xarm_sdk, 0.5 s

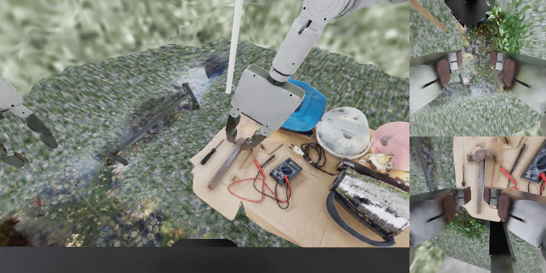R 467 -123 860, 10 17 -98, -56 -80 -19, 40. L 391 545 898, -14 -16 -98, -72 69 -1, 83. Base. Head 0 50. Camera 62 -2 1373, 64 0 -77, 0 -100 0
right.set_servo_cartesian([466.8, -122.5, 860.4, -168.8, 0.6, -34.9])
right.set_gripper_position(338)
left.set_servo_cartesian([390.5, 545.0, 898.1, -179.4, -12.1, -133.9])
left.set_gripper_position(691)
base.move(0.0, 0.0, 0.0)
head.move(0.0, 50.1)

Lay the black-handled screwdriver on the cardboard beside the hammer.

finish()
